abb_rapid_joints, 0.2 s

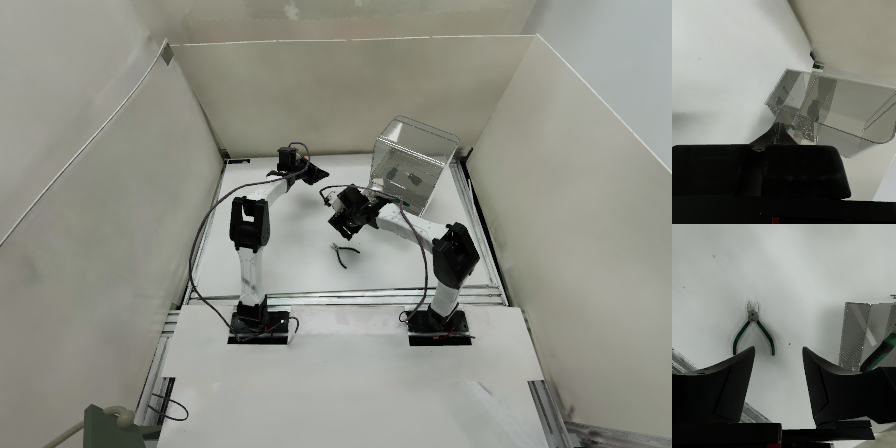R joints 44 103 82 -38 -1 -9, 307 -6 122, 37 38 -85, 79 -61 7, 60. L joints -12 128 100 -6 31 -66, 555 82 150, 61 -63 -47, 25 -41 88, 0. Camera -182 20 954, 52 2 -85, 0 -100 -2
T_ROB_R: MoveAbsJ [44.1,102.9,82.4,-37.6,-1.1,-8.7], vmax, fine, tool0;
T_ROB_R: g_MoveTo 60.1;
T_ROB_L: MoveAbsJ [-11.5,127.8,100.5,-6.4,30.6,-65.9], vmax, fine, tool0;
T_ROB_L: g_MoveTo 0.0;

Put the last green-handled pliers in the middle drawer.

T_ROB_R: MoveAbsJ [46.1,104.0,84.7,-37.7,-1.3,-4.4], vmax, fine, tool0;
T_ROB_R: g_MoveTo 59.6;
